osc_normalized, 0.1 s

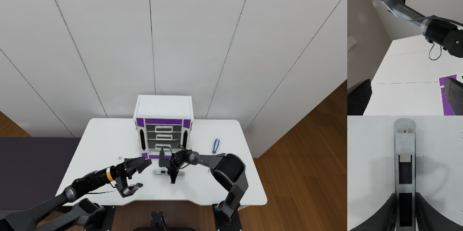R 203 -44 55, 0 27 -96, 100 -5 -2, 20. L 140 54 355, 28 -92 28, 31 -19 -93, 79. Camera -109 -36 935, 65 -4 -76, -2 -100 3

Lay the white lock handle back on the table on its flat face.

[0.001, 0.000, -0.027, 0.000, 0.000, 0.000, 1.00, 0.003, 0.004, 0.003, 0.000, 0.000, 0.000, -0.61]
